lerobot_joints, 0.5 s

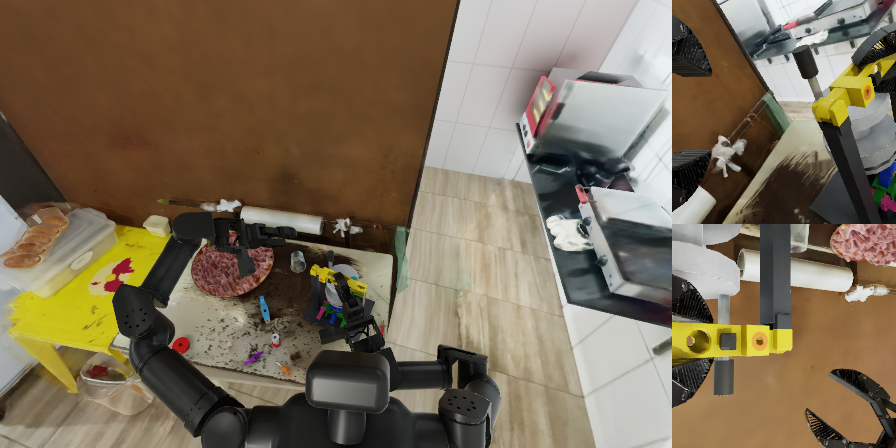R joints -47 -34 90 -133 66 71 20, 486 28 282, 92 39 -1, 1 0 100, 27. L joints 75 122 89 -69 -24 -59 -17, 589 200 364, 45 -71 -55, 8 64 -77, 62. Camera -121 26 1207, 68 1 -73, 4 -100 2
{"right_j1.pos": -47.0, "right_j2.pos": -33.7, "right_j3.pos": 89.5, "right_j4.pos": -132.6, "right_j5.pos": 65.7, "right_j6.pos": 71.3, "right_j7.pos": 19.8, "right_grip.pos": 25, "left_j1.pos": 75.5, "left_j2.pos": 122.4, "left_j3.pos": 88.6, "left_j4.pos": -68.6, "left_j5.pos": -23.9, "left_j6.pos": -58.9, "left_j7.pos": -16.9, "left_grip.pos": 59}

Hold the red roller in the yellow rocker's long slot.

{"right_j1.pos": -46.9, "right_j2.pos": -33.9, "right_j3.pos": 89.2, "right_j4.pos": -132.6, "right_j5.pos": 65.3, "right_j6.pos": 70.8, "right_j7.pos": 19.6, "right_grip.pos": 37, "left_j1.pos": 75.5, "left_j2.pos": 122.4, "left_j3.pos": 88.6, "left_j4.pos": -68.6, "left_j5.pos": -23.9, "left_j6.pos": -58.9, "left_j7.pos": -16.9, "left_grip.pos": 82}
